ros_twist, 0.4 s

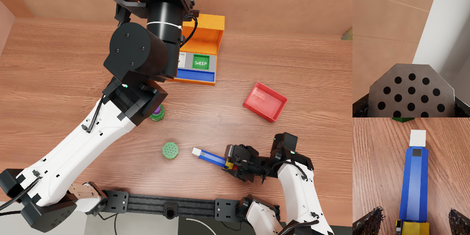R 161 -184 64, 16 67 -73, 97 -25 -2, 62. L 405 21 578, 91 -5 42, -39 25 89, 56. Camera 56 -8 814, 32 2 -95, 7 -100 1

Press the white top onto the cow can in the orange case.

right_twist: {linear: {x: 0.000, y: 0.000, z: 0.000}, angular: {x: 0.00, y: 0.00, z: 0.00}}
right_gripper: {position: 0.062}
left_twist: {linear: {x: 0.090, y: -0.060, z: -0.260}, angular: {x: 1.29, y: 0.68, z: 0.04}}
left_gripper: {position: 0.050}
